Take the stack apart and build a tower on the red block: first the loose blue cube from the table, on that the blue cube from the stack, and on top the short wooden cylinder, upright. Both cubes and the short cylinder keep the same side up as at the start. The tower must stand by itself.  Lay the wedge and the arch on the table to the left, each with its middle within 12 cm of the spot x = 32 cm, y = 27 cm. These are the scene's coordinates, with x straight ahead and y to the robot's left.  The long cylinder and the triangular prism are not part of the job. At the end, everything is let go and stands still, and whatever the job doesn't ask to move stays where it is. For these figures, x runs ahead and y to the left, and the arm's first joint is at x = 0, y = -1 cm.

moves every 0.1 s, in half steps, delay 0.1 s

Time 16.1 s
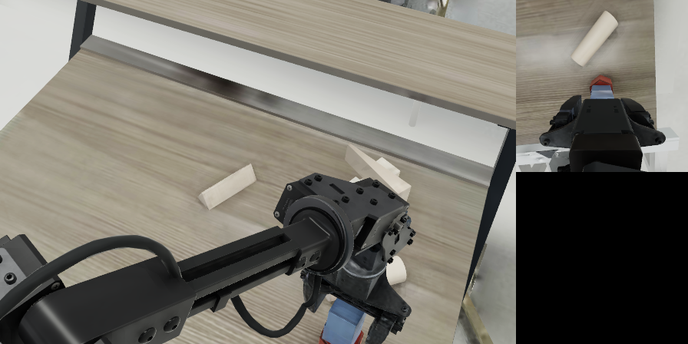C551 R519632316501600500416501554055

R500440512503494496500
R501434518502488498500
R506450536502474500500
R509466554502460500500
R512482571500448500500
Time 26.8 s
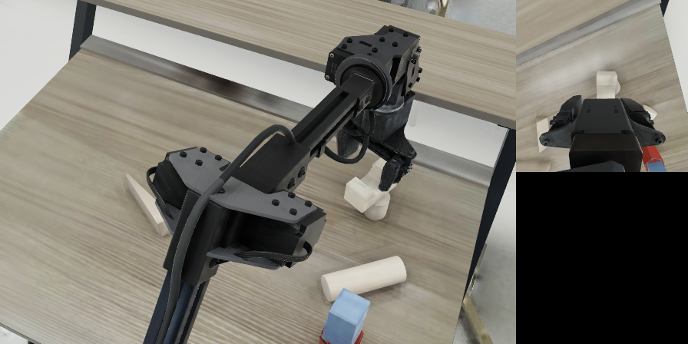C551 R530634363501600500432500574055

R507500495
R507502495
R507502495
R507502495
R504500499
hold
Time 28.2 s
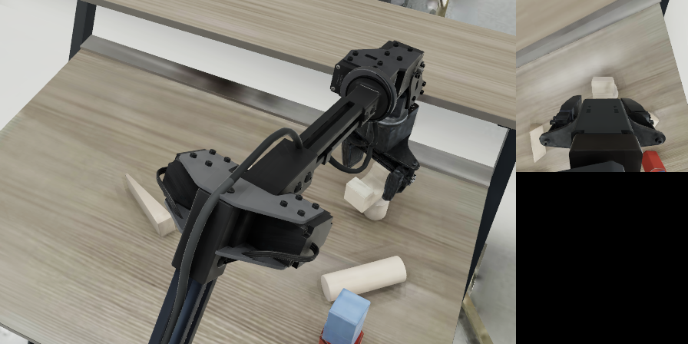C551 R532639363502600501434500575055

R500526498
R500512498
R498504498
hold
hold
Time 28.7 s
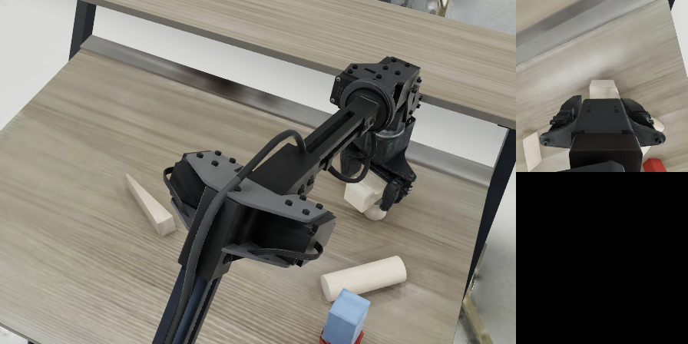C551 R532643363501600500434500575055

R500502500500498500460
R500502500500498500460
R500502500500498500460
R500498500500500498473
R500498500500500500472
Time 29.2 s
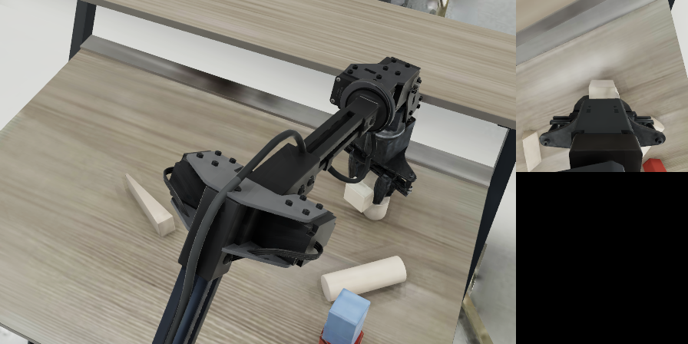C551 R532643363501600500434500575029

R500500500500498500472
R493474505502498498490
R488448510
R470450521
R452452532
R419466547
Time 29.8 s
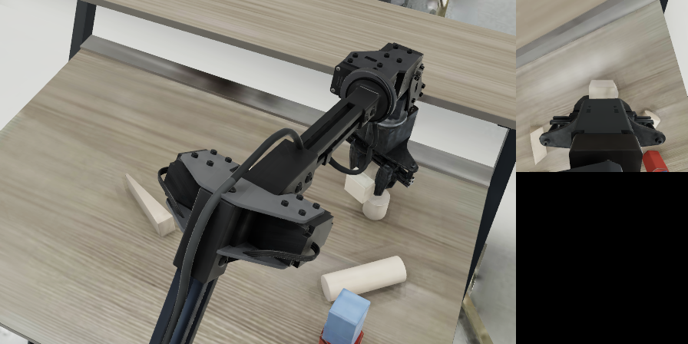C551 R531638364501600500435500576029

R390476560
R368484560500492498490
R361490553500492498490
R359492542502492498490
R358494532502492498490
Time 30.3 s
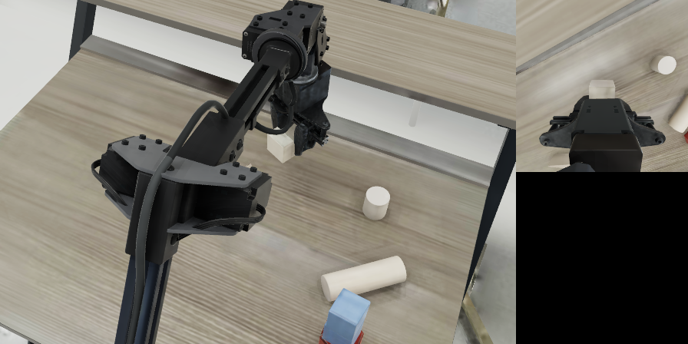C551 R506635375501600501437500578029

R358500522502492498490
R356506511502492500490
R376524503500492500490
R393540496498492500490
R430548496498494500490
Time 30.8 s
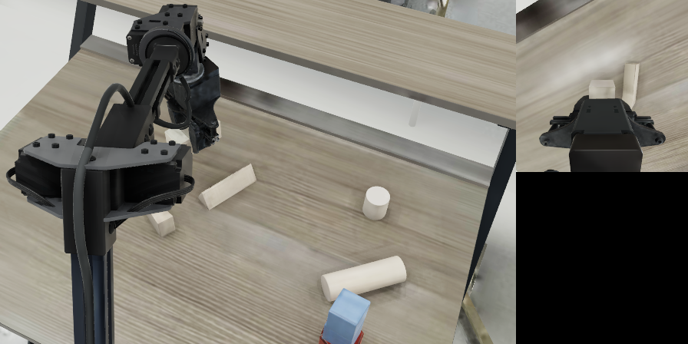C551 R477639378501600502437499578029

R458554497
R476546498
R489540496
R492528499
R492520497
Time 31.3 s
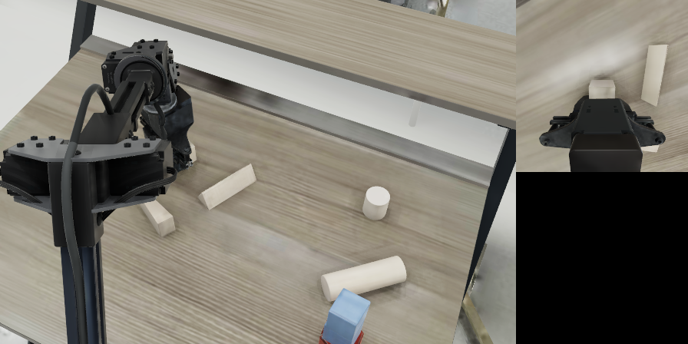C551 R471649378500600502436499577029

R492510499
R492504499
R492500501
R492500501
R492502501
R494500501
R492500501
R494500501
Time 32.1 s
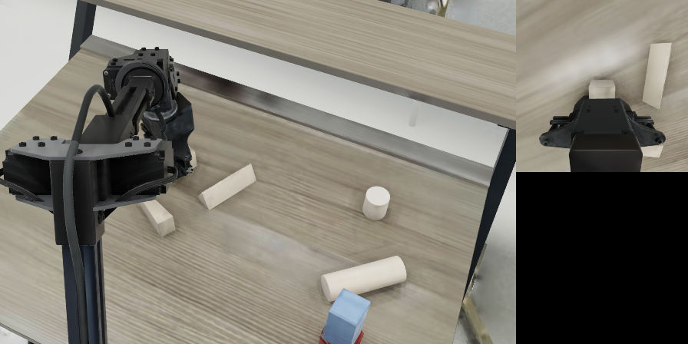C551 R471651377501600502436499577029

R494502501
R494500499
R496500499
hold
hold
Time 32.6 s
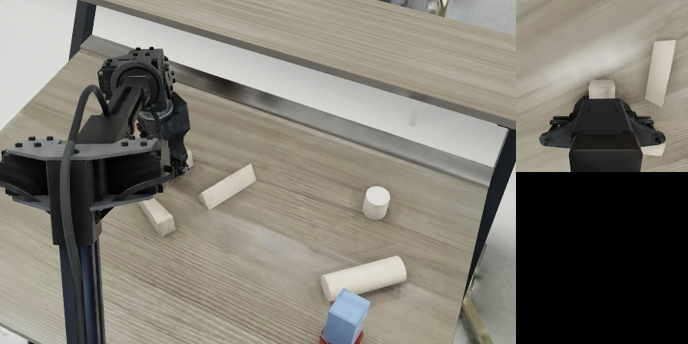C551 R469651377501600502435499576029

hold
R504500499498500500528
R502500500498500500528
R500500500498500500522
R502498500500500500505
hold
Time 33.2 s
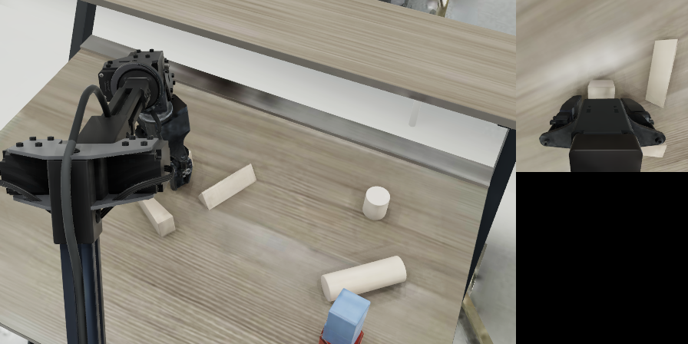C551 R469652377501600501435500576055

R502496500
hold
R502472502
R501446504504500501500
R514430502
R525420498
R546434490502500502500
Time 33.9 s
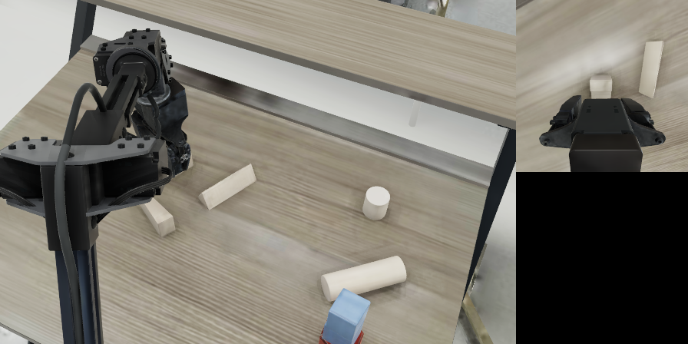C551 R469643377501600501435500576055

R566450481
R602466473
R626476467498504500500
R636486465498504500500
R638494465500502500500
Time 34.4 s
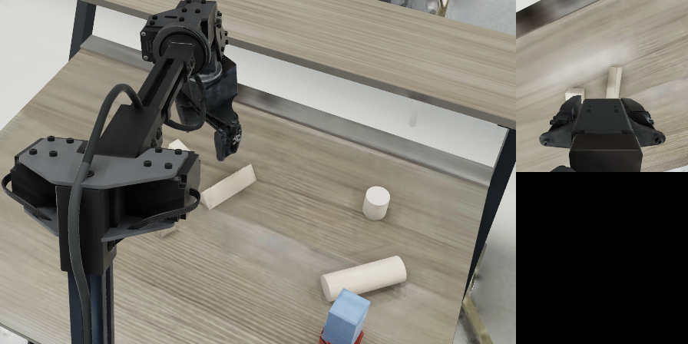C551 R488633373502600502431500573055

R638500463
R637504459500504500500
R637510459
R633516458498504502500
R612524463
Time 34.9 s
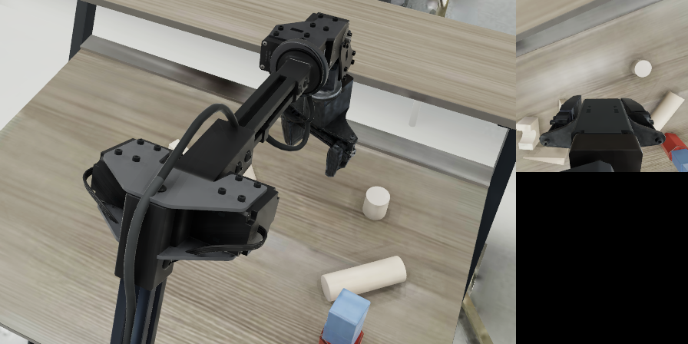C551 R518633366503600503429500570055

R595526468
R559540476
R529554483497502504500
R512538490
R505516493
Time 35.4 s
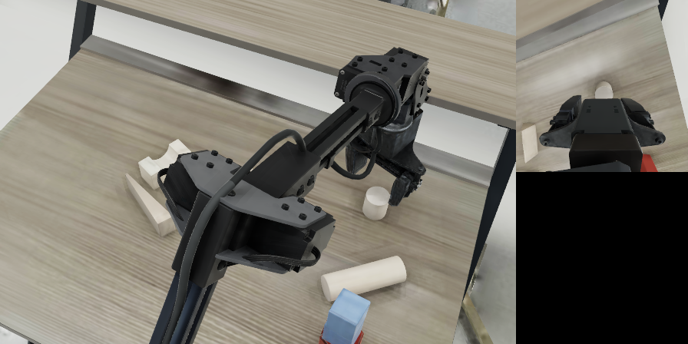C551 R533640361502600501430501572055

R505504497
R507502497
R505502497
R507504495
R507502497
hold
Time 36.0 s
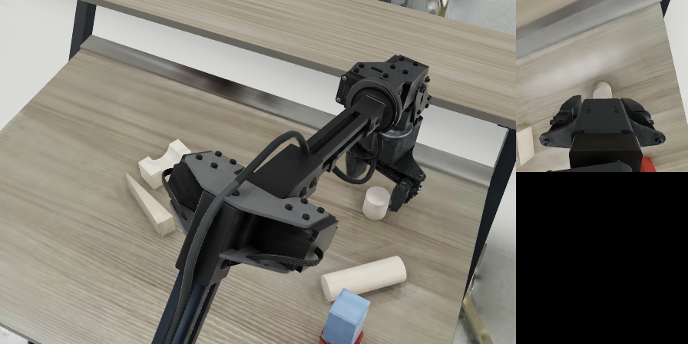C551 R534641361502600500430501572055

hold
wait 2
R504510503
R505522505498500498500
R504534501
R502540498
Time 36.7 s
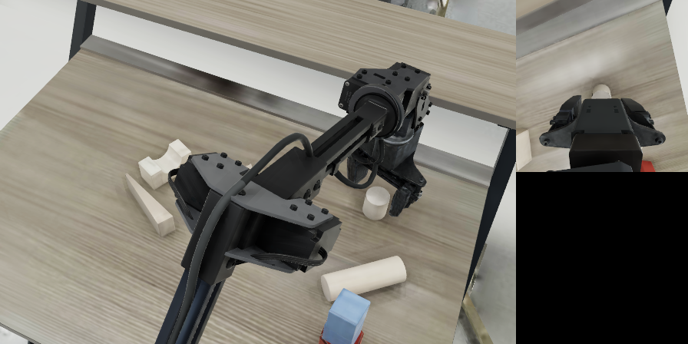C551 R534644361501600501430500572055

R501532496
R499526496
R500514498
R501506496
hold
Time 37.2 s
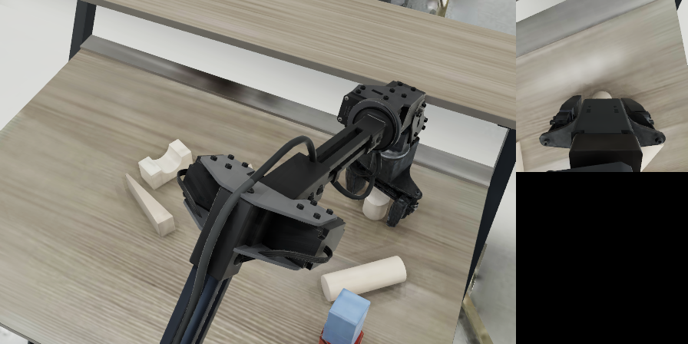C551 R534650362502600501430500572055

hold
hold
hold
R502500498498500500460
R502500500500500500460
R500500500500500500460
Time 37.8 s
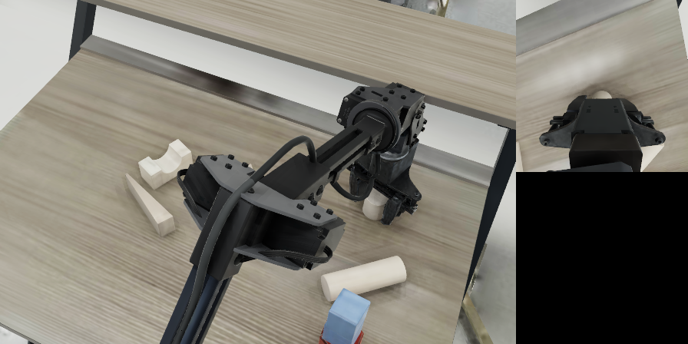C551 R534650361501600501430500572034

R498500500498500500473
R500500500500500500473
R500500500500500502473
R502472502500500500490
R501444504502500498490
R500426500
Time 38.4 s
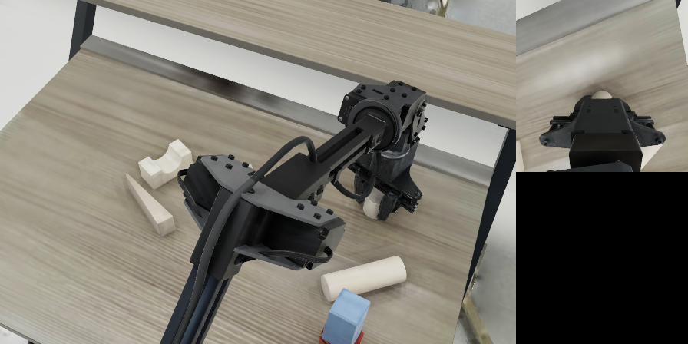C551 R534649361501600500430501572028

R501416494
R496422467504496499490
R497432438502494500490
R493432413502494498490
R492434395505494497490
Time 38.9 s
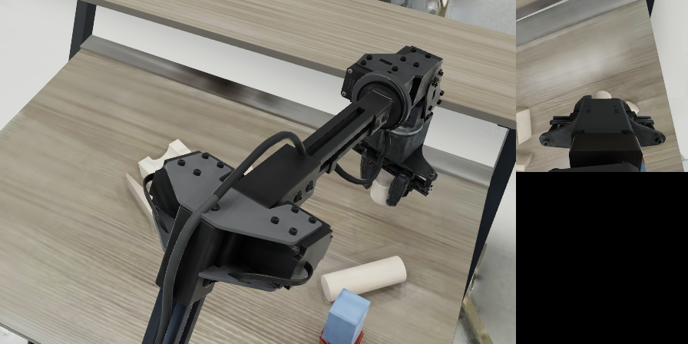C551 R533633353501600500428501569028

R478434391505494497490
R470436391505494495490
R457444397503492496490
R448448402502494498490
R456468427503496496490
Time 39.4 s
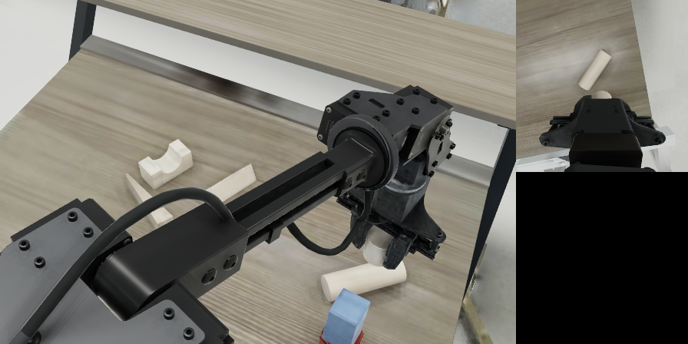C551 R525621326501600500422501563028

R465484447505496495490
R479512472502496500490
R492532488
R499524496
R498506498
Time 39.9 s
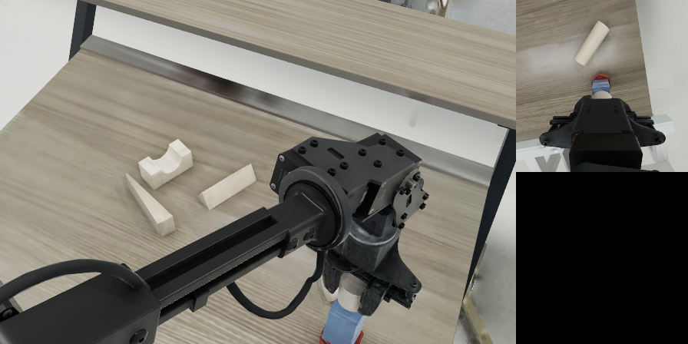C551 R519621317502600501421501561028

hold
hold
R500510500498500500490
R502518498
R502520498
R500516498
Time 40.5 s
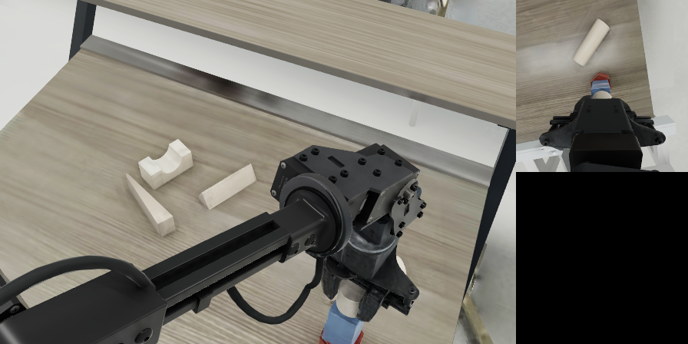C551 R519623317502600501421501561028

R500508498
hold
hold
hold
R500500500498500500529
R500500500498500500529
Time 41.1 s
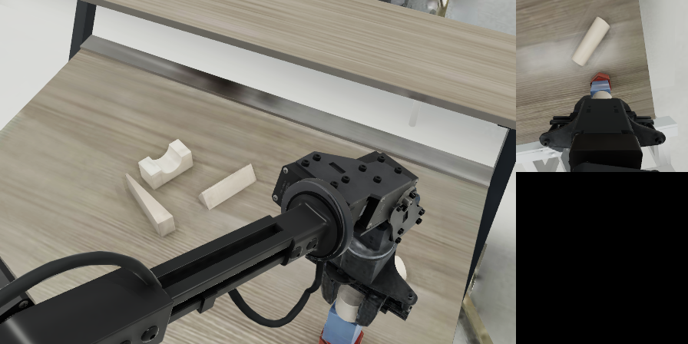C551 R519625316501600500421501561030

R498500500500500500523
R500500500500500500505
hold
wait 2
R498480500
R498462500502500498500
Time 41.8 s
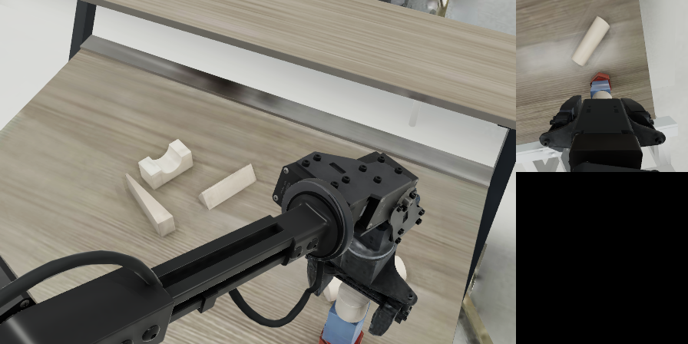C551 R519625316501600500421501561055

R498444502
R500430502
R500440500
R498454502
R498474502
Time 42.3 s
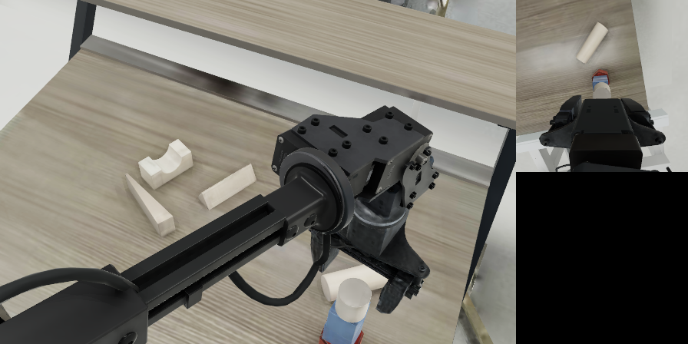C551 R519613316501600500421501561055

R500488502
R498496500
R498494500
R498494500
R496496499
hold
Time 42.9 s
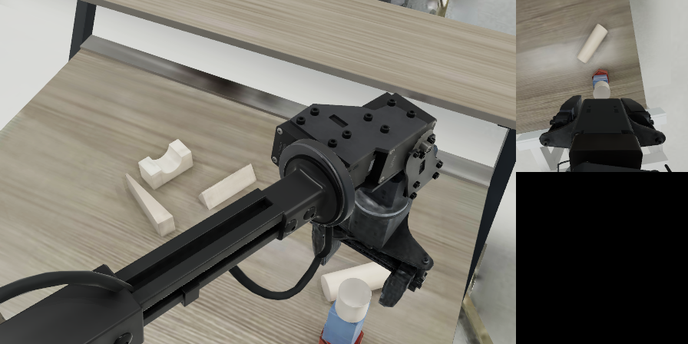C551 R519611316502600500421501562055

hold
hold
hold
hold
hold
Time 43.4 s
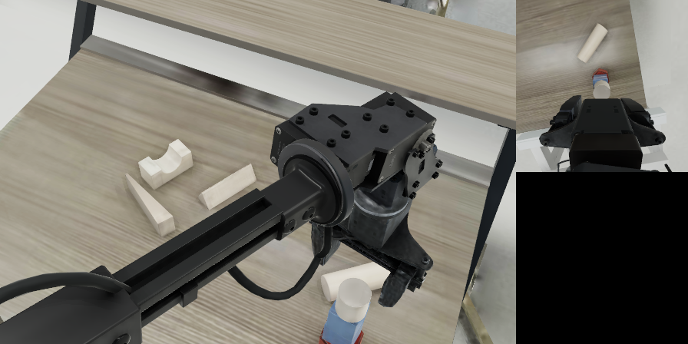C551 R519611316502600500421501562055

hold
hold
hold
hold
hold
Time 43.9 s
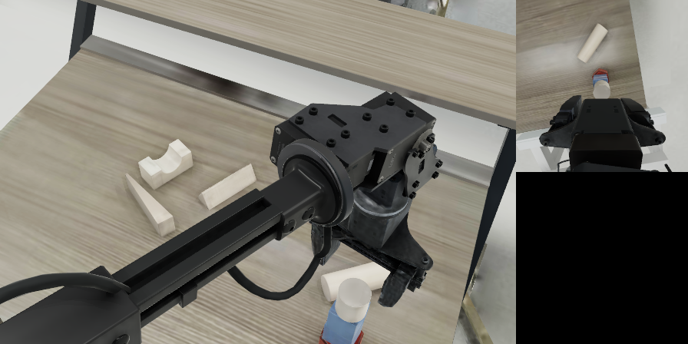C551 R519611316502600501421501562055

hold
hold
hold
hold
hold
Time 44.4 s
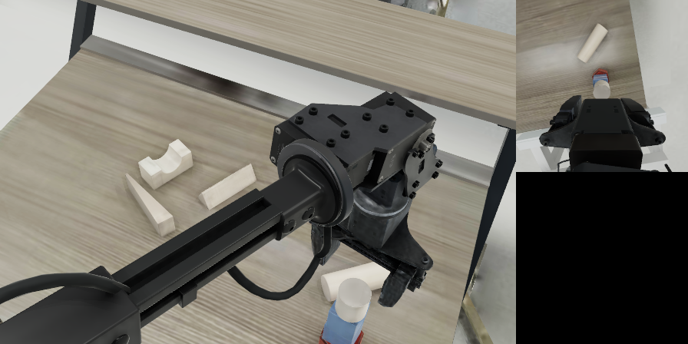C551 R519611316502600501421501562055

done
